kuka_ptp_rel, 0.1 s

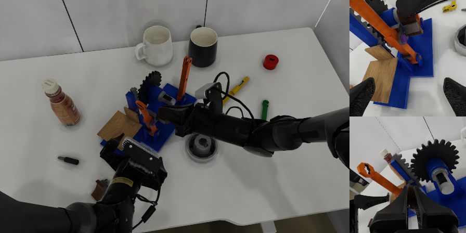R joints 25 115 -46 -39 -57 48, 363 7 132, 49 85 -21, 67 -52 -53, 7. L joints -59 105 -31 -59 -47 52, 295 76 75, 82 -19 -54, -46 -78 -42, 100. Camera 24 15 687, 50 -4 -86, -8 -100 0

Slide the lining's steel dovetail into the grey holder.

R: PTP_REL {A1 -0.05, A2 -0.43, A3 -0.10, A4 -0.68, A5 0.96, A6 0.95}
R: GRIP(0.0)
